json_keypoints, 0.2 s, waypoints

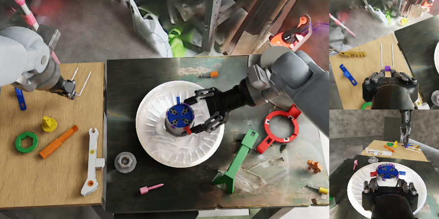R 510 52 38, -23 84 -49, 96 28 2, 66. L 549 342 52, 23 -7 -97, -25 -97 1, 17. Camera 92 60 959, 43 4 -90, 8 -100 0
{"right": {"points": [537.7, -48.9, 97.0, 468.4, 39.4, 36.7, 550.8, 63.7, 38.7]}, "left": {"points": [522.3, 350.5, 168.9, 544.8, 323.9, 52.6, 554.1, 360.2, 52.1]}}

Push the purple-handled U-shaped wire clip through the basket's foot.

{"right": {"points": [538.3, -49.2, 97.0, 488.7, 44.9, 37.2, 531.3, 57.7, 38.5]}, "left": {"points": [504.4, 329.7, 189.0, 526.9, 308.8, 72.6, 534.1, 327.4, 72.3]}}
